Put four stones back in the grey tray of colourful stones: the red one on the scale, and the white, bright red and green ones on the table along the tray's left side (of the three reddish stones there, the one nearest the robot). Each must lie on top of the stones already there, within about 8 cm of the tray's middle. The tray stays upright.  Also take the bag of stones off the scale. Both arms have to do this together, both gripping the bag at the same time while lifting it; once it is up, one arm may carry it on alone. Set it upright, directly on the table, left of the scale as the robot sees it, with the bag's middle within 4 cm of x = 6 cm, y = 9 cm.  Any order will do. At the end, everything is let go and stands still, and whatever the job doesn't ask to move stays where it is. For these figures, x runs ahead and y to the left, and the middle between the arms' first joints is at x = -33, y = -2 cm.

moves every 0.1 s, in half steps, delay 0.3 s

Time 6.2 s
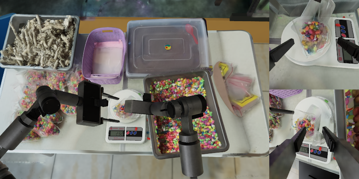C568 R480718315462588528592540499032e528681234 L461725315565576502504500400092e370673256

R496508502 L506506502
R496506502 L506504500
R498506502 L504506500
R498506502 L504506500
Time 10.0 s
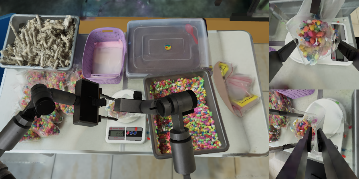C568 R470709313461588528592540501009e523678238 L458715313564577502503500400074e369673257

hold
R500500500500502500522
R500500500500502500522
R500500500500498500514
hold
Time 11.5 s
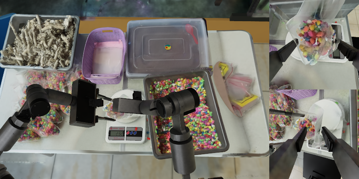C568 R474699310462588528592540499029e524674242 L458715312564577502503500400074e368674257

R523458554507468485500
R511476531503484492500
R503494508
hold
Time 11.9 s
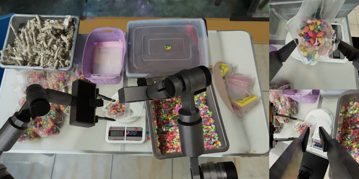C568 R481689320466591523593529523018e528665251 L458715312564577502503500400074e368674257

hold
hold
L484512495e489510493
L444536482498498498490e457536469
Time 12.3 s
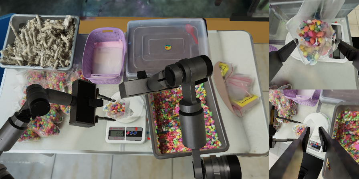C568 R481688321466591523593528524018e528661254 L458715312564577502503500400074e366676255

L401560462e421560442
L369580439e397570418
L365574425e392560406
L386556427500500502490e407542415
L427534448e441522443
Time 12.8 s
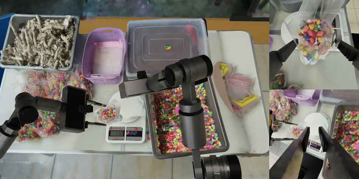C568 R481688321466591523593528524018e528661254 L440724305566575503503501400074e355683246

L472514478e478506480
L494504497
hold
hold
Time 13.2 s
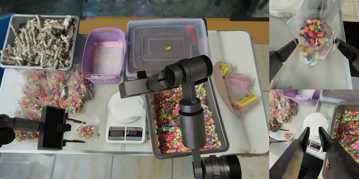C568 R481688321466591523593528524018e528661254 L423733294564577502503500400074e340690233

hold
L500502500500502500490
L500504498
L500504500
L502504500
L502504500
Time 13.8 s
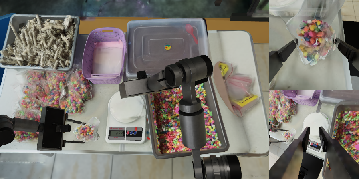C568 R481688321466591523593528524018e528661254 L423733294565576502503500400074e339690233

L500504498
L500506498
L500506500
L500506500
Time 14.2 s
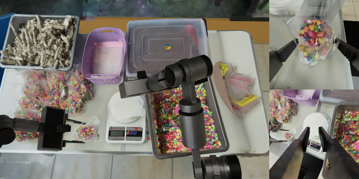C568 R481688321466591523593528524018e528661254 L423734294564576502503500400074e339691233

L500506500
L500504500
L500504500
hold
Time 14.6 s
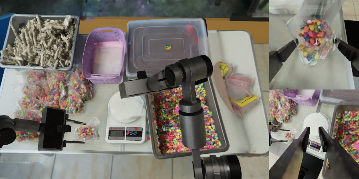C568 R481688321466591523593528524018e528661254 L423735294564577502503500400074e339691233

L500504498
L500504498
L500504500
L500506500
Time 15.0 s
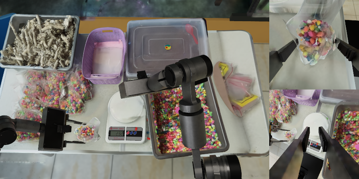C568 R481688321466591523593528524018e528661254 L423736294564577502503500400074e339691232

L500506500
L500506500
hold
L500502500
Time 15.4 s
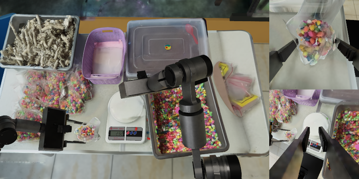C568 R481688321466591523593528524018e528661254 L423737294564577502503500400074e339691232

L500504500
L500506500
L500506500
L500506498
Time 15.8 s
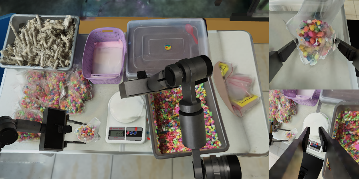C568 R481688321466591523593528524018e528661254 L423737294565576502502500400074e339691232

L500500500
L500500500
hold
hold
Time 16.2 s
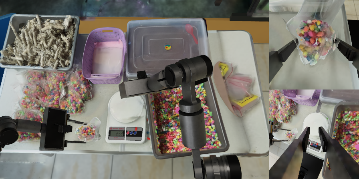C568 R481688321466591523593528524018e528661254 L423737294565576502502501400074e340691232

L500500500500500500519
L500502500500500500519
L500502500500500500514
hold
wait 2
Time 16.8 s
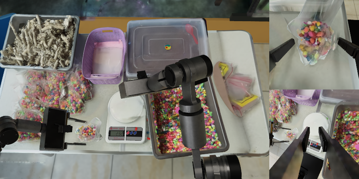C568 R481688321466591523593528524018e528661254 L423738294565576502502501400091e340691232

hold
L490488499
L480476500
L462454499
L446436498
L438428499
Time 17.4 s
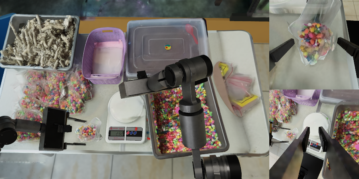C568 R481688321466591523593528524018e528661254 L422735294565576502502501400091e338690232

L434424499
L450442500
L466462499
L482482499
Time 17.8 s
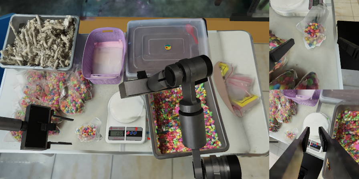C568 R481688321466591523593528524018e528661254 L411722293565576502503500400091e331688234

L496496500
hold
hold
hold
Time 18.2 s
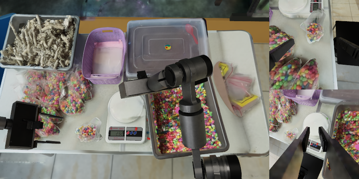C568 R481688321466591523593528524018e528661254 L405715293565576502502501400091e326686235

R500500502502498500500e500500500
R497506506504494498500e498500500
R495514510503488494500e492496503
R493522517505482490500e490494503
R490528521509476487500e488494503
R488532523509470487500e484494501
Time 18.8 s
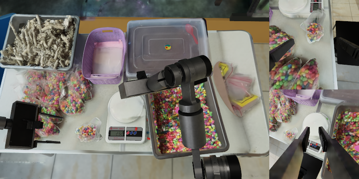C568 R482690322468592523592526528018e528661254 L405715293565576502502501400091e326686236

R490538525509468483500e482492503
R492544525510464481500e482492503
R494548525512460479500e482492501
R496552524512458477500e480490502
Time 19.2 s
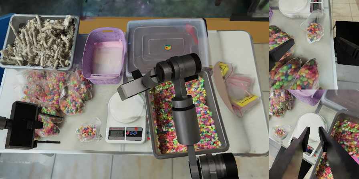C568 R479697327473594522586513549018e525659255 L405715293565576502502501400091e326686236

R498554524510456475500e478488504
R502554522508454473500e476486504
R504552520508454473500e478488502
R505550518508454473500e480490502
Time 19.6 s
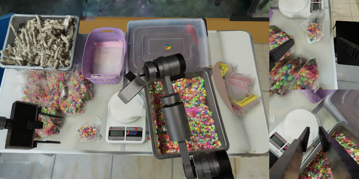C568 R479709333482596523566494575018e521658256 L405715293565576502502501400091e326686236

R509548513506454473500e482492499
R513544511504456476500e482492499
R513540511504460478500e484494499
R513536509504464478500e486494499
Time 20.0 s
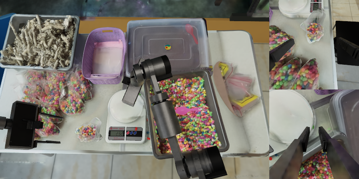C568 R480720336494597523532480593018e516655256 L405715293565576502502501400091e326686236

R513528507502468480500e488494501
R510522505501474486500e490494501
R508516503501482490500e492496499
R504508502500490494500e494496500
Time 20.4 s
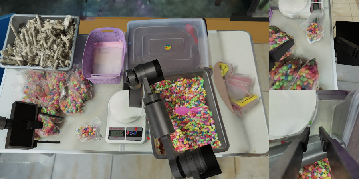C568 R484728338504597525501475597018e513654256 L405715293565576502502501400091e326686236

Re496496502
hold
hold
hold
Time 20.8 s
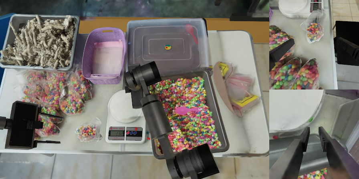C568 R485731338507597525492476597018e512653256 L405715293565576502502501400091e326686236

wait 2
R500504500
R500506502
R500506502502500500500
R498506502
R500508500
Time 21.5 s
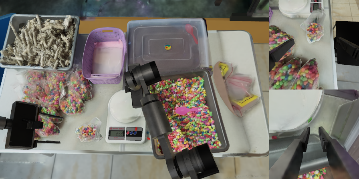C568 R485731339506597525491475597018e512653256 L405715293565576502502501400091e326686236

R502506502
R500506502
R498506502e494506495
R498506502e494506495
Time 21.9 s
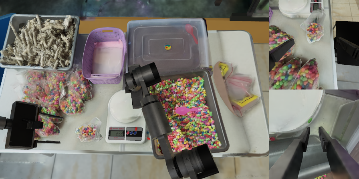C568 R485732339506596526491474596018e511653256 L405715293565576502502501400091e326686236

R500508500e498506496
R500506502e500506496
R498506502
R500508500e500506496
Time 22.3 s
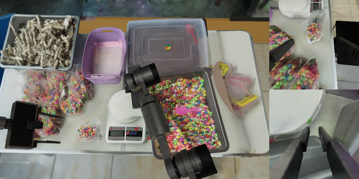C568 R485733340506596526491474596018e510652256 L405715293565576502502501400091e326686236

R500506502e500506496
R500506502
R498506502e498504496
R498506502e498504496
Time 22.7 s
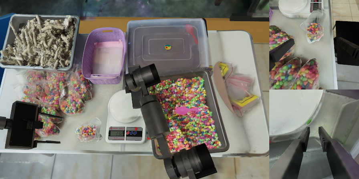C568 R485735340507596526491474596018e510651256 L405715293565576502502501400091e326686236

R500506502e498506494
R500506502e498504496
R500506502e498502496
R500504498
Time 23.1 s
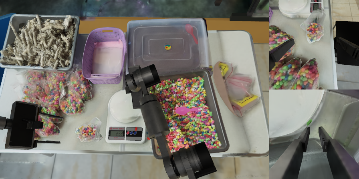C568 R484737340506596526491474596018e510650257 L405715293565576502502501400091e326686236

R498502494
R496500494e499522488
R498500494e499522488
R497500492e499524486
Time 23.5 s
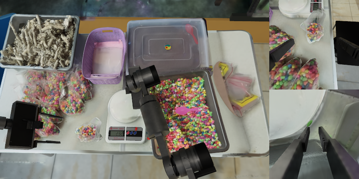C568 R484737340506596527491474596018e509650256 L405715293565576502502501400091e326686236

R497502492e499524486
R497502492e499522486
R497500492e499522486
R497500492e499520488
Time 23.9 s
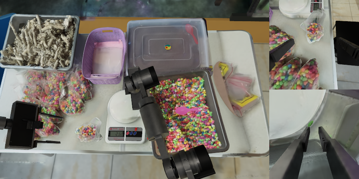C568 R484737339507596527491473596017e509652255 L405715293565576502502501400091e326686236

R497502492e499520488
R497502492e499520488
R497500492e499518488
R498502496e500510494
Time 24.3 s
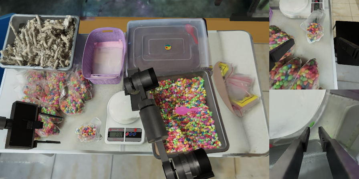C568 R484737338507596528491473596017e509655254 L405715293565576502502501400091e326686236

R500502502e502502500
R500500504
R502500506e500500500
R502500506
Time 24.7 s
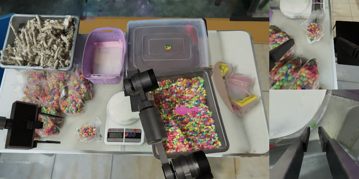C568 R483737338507596527491473596017e508655253 L405715293565576502502501400091e326686236

R500500506e500500500
R500500504
Re500510494
Re500510494
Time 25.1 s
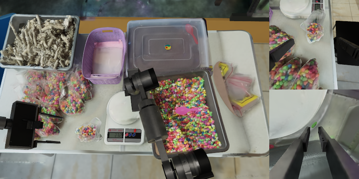C568 R484738338507596526491475596017e508654254 L405715293565576502502501400091e326686236

Re500510494
R500502500502500500500e502512494
R500506500e501514492
R500508498
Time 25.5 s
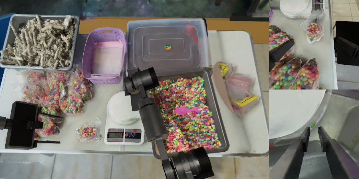C568 R484737338506596526491474596017e508653254 L405715293565576502502501400091e326686236

hold
R500504502
R500506502
R500500500
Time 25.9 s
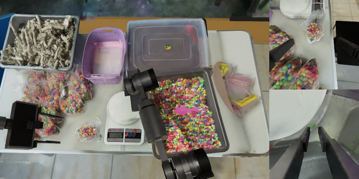C568 R483738338506596527491474596017e508654254 L405715293565576502502501400091e326686236

R500500500
hold
hold
R500502500
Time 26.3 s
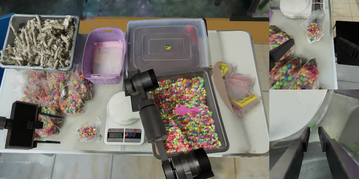C568 R484739339507596527491473596017e508654254 L405715293565576502502501400091e326686236

hold
R500504500
R500504500
R500502500500500500489
R500502500500500500489
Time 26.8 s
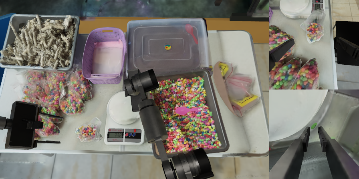C568 R484739338507596527491473596017e508654254 L405715293565576502502501400091e326686236

hold
hold
hold
hold
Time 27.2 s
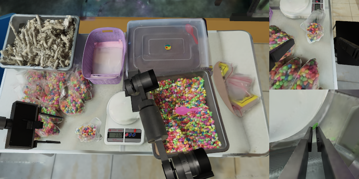C568 R484740338507596527491474596007e508654254 L405715293565576502502501400091e326686236

R500478498
R500456494
R499438484
R498422480
R502422476498516502500
R504422472494532504500
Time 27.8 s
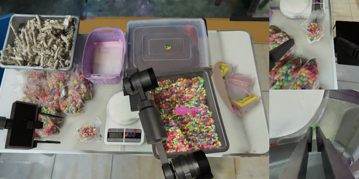C568 R482731337506596527491473596007e508656253 L405715293565576502502501400091e326686236

R503422468494534504500
R505422465496534504500e476484500
R507440467494534504500e478486498
R508454469494534504500
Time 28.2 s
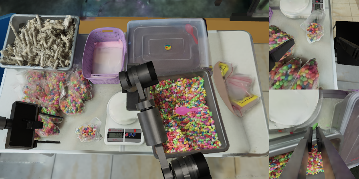C568 R484714331509597523510476597007e507656252 L405715293565576502502501400091e326686236

R507474483498518502500
R502494496
hold
hold
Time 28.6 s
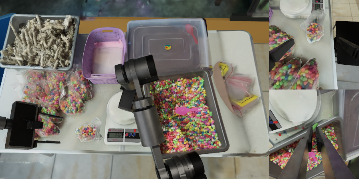C568 R485703325510598519532479593007e504654252 L405715293565576502502501400091e326686236

hold
R534526495496516502500e516518495
R610584477493548509500e551564480
R673624452491570509500e579598459
R650604448492556503500e565578459
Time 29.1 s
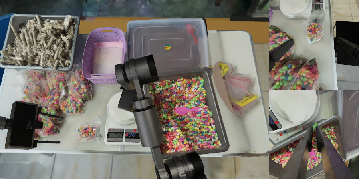C568 R487705324510598517535480591007e507657250 L405715293565576502502501400091e326686236

R566546473496522500500e528532480
R509508493
hold
hold
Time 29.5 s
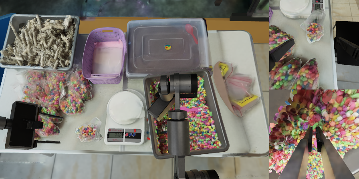C568 R515725316511599508567486573007e517669245 L405715293565576502502501400091e326686236

hold
R498504500
R498506500
R500506500498502500500
R500506500
R500506500
R500506500
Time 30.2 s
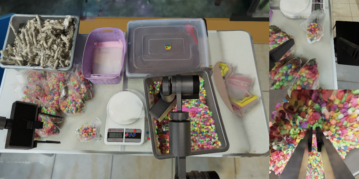C568 R515726316511599507568487573007e517670245 L405715293565576502502501400091e326686236

R500506500
R500504500
R500500500
hold
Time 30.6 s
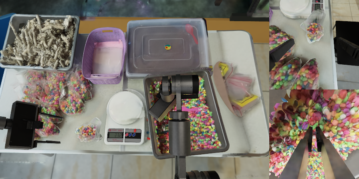C568 R515726316511599508568487572007e517670245 L405715293565576502502501400091e326686236

hold
hold
R500502500500500500507
R500502500500500500507
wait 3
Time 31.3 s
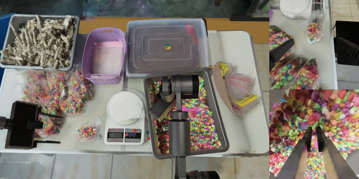C568 R515726317512599508568486572012e517670245 L405715293565576502502501400091e326686236

hold
R492486497
R486470495
R467454489498516502511
R450442482496532504511
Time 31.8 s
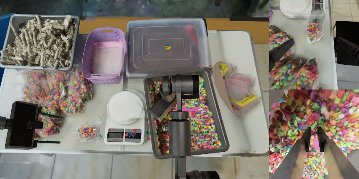C568 R515726316511599507568487572013e516669245 L405715293565576502502501400091e326686236

R440442481494534504500
R438446479494534504500
R436448477496534504500
R434448477496534504500
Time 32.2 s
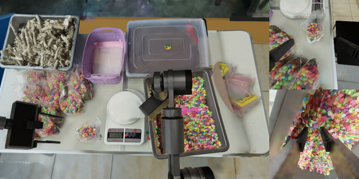C568 R505715312510599503581491558024e511664247 L405715293565576502502501400091e326686236

R442458481496534504500
R453466486496534504500
R475482492496518502500
R494494498
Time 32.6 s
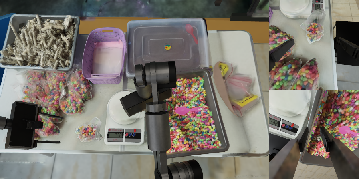C568 R492704308506600498594495534024e503657249 L405715293565576502502501400091e326686236

hold
hold
hold
R496518496500504500500e497510492
